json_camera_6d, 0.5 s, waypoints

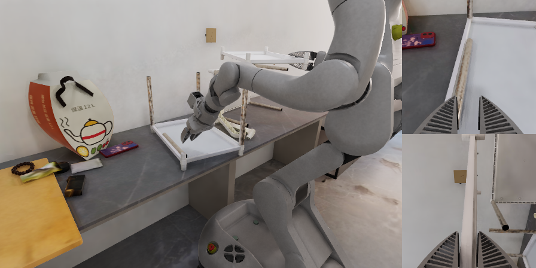R 443 -373 1169, -85 -28 44, -7 90 43, 29. L -55 20 976, -38 47 80, 82 -22 52, 34. Camera 503, 0 -92 -39
{"right": {"position": [0.443, -0.373, 1.169], "rotation": [0.516, -0.335, 0.788, -0.073, 0.900, 0.430], "gripper": 0.029}, "left": {"position": [-0.055, 0.020, 0.976], "rotation": [-0.423, -0.853, 0.305, 0.824, -0.222, 0.520], "gripper": 0.034}}

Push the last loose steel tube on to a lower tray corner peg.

{"right": {"position": [0.443, -0.372, 1.170], "rotation": [0.515, -0.335, 0.789, -0.073, 0.900, 0.430], "gripper": 0.000}, "left": {"position": [-0.071, 0.042, 0.989], "rotation": [-0.393, -0.862, 0.320, 0.850, -0.208, 0.484], "gripper": 0.034}}
